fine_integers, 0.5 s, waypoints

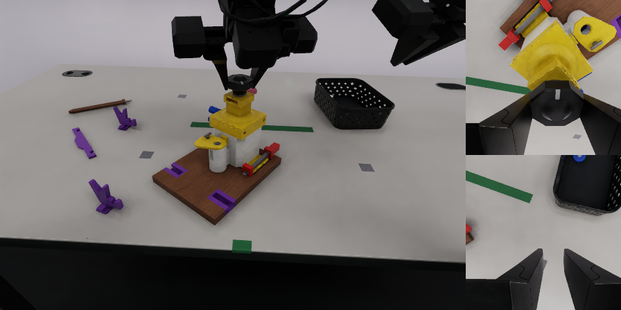R 301 -255 194, 41 14 -90, 33 -94 0, 21. L 275 -1 160, 26 5 -96, -22 98 -1, 42. Camera -110 -2 301, 80 2 -60, 4 -100 2
30095,-25528,19373,-29499,-5034,-6772,2095,27481,-127,15965,-3192,28536,290,4163

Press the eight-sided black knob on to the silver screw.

30104,-25531,19355,-29507,-5011,-6754,2016,27494,-140,15895,-3061,28525,326,5378
